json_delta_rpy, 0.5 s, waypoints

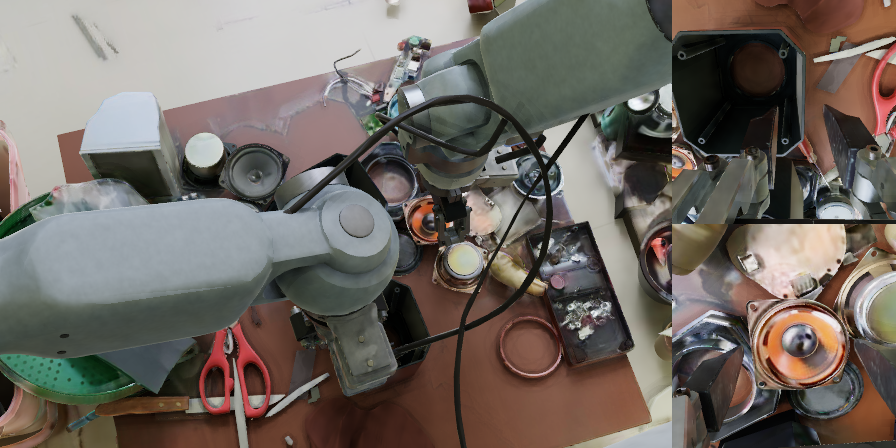R 437 -190 34, 0 -1 -100, -100 7 0, 74. L 310 -20 127, 0 -3 -100, 0 100 -3, 30. Camera 111 57 1025, 34 -12 -93, -34 -94 0

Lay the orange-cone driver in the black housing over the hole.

{"right": {"position": {"x": -0.2, "y": 1.0, "z": -2.8}, "rotation": {"roll": 0.0, "pitch": 0.3, "yaw": 0.0}, "grip": 0.49}, "left": {"position": {"x": 0.3, "y": 0.4, "z": 1.4}, "rotation": {"roll": 0.1, "pitch": -0.1, "yaw": -0.1}}}
